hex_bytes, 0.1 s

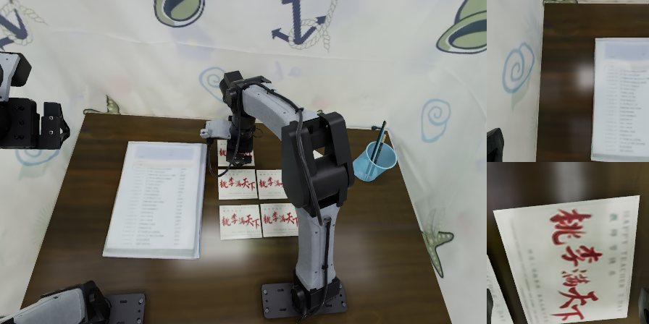R 61 671 405, -1 100 2, 2 -2 100, 98. L -300 397 252, -5 89 46, 100 2 7, 98. Camera 706, 10 87 47, 99 -12 0

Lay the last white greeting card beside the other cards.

7407E57EE80F7F1867002800800800800800800000
